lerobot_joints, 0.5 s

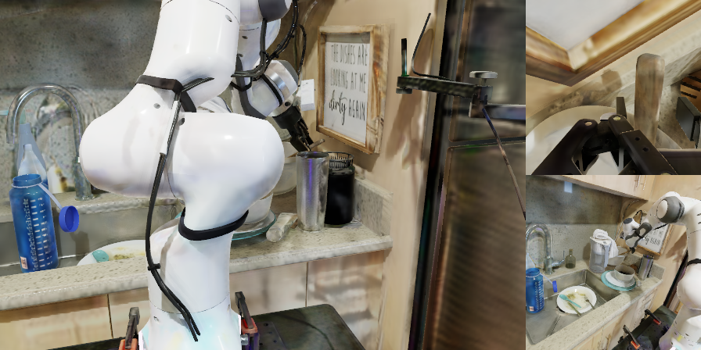R joints -25 33 -6 -95 -46 146 -55, 638 -445 154, 13 -60 -79, -85 34 -40, 49. Camera -539 55 452, 92 -27 -29, -29 -96 0
{"j1.pos": -24.6, "j2.pos": 33.4, "j3.pos": -6.5, "j4.pos": -95.2, "j5.pos": -46.4, "j6.pos": 146.4, "j7.pos": -55.4, "grip.pos": 56}

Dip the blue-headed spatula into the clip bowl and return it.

{"j1.pos": -24.6, "j2.pos": 35.4, "j3.pos": -6.9, "j4.pos": -93.3, "j5.pos": -46.7, "j6.pos": 146.8, "j7.pos": -55.1, "grip.pos": 52}
